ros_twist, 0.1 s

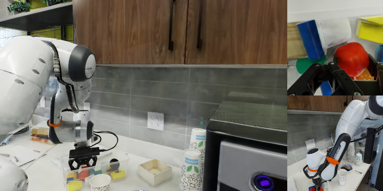R 487 296 30, 1 -2 -100, -79 61 -2, 52. Camera -65 -410 559, 84 53 -12, 54 -84 3

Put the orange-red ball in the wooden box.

twist: {linear: {x: -0.002, y: 0.000, z: 0.175}, angular: {x: 0.00, y: 0.00, z: 0.00}}
gripper: {position: 0.011}
